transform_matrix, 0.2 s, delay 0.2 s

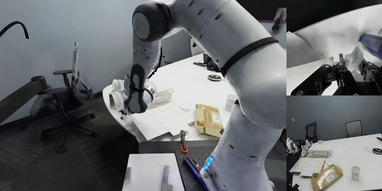R 527 351 70, 35 12 -93, 87 32 37, 28. Camera -267 304 670, 86 -5 -51, -6 -100 0
matrix: -0.342 0.872 0.351 0.527 0.940 0.319 0.122 0.351 -0.005 0.371 -0.928 0.070; gripper: 0.028

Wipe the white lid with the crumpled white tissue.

matrix: -0.351 0.867 0.353 0.533 0.936 0.326 0.131 0.358 -0.002 0.376 -0.926 0.058; gripper: 0.000
